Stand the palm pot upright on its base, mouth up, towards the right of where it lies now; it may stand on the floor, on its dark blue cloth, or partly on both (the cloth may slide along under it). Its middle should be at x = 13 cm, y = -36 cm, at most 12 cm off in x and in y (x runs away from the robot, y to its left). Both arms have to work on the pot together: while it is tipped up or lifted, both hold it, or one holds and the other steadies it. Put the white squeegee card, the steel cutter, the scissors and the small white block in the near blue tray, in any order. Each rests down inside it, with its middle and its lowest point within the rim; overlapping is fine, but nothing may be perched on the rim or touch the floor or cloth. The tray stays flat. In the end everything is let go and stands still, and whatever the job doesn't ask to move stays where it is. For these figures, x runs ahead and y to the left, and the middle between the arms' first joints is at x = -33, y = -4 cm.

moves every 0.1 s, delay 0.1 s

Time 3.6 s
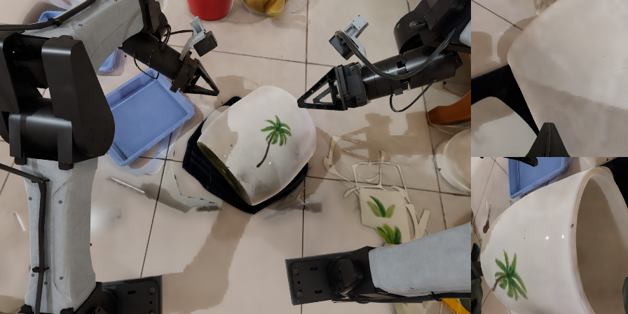C572 R539593308424565502558567545098 L496613324584549478508448415000

R498501503501500506500 L512500503503502492500
R498501503501501506500 L512499503503501492500
R498501503502501506500 L512501504503501492500
R498501503501501506500 L513502502502502492500
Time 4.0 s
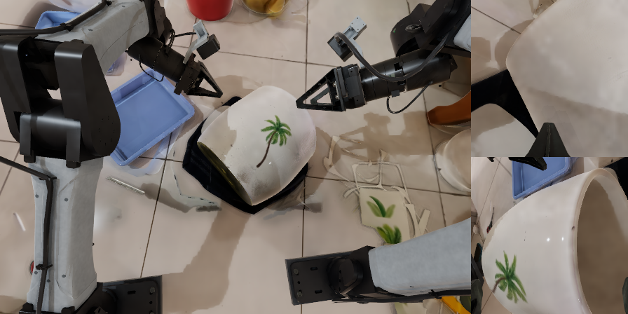C572 R538594308422563502556569546098 L498614324585547477505449414000

R498501503501500506500 L512504501501502492500
R499500503501501505500 L510501502502501493500
R499499503502501504500 L508497503502500494500
R499498503501501504500 L507494503502500494500
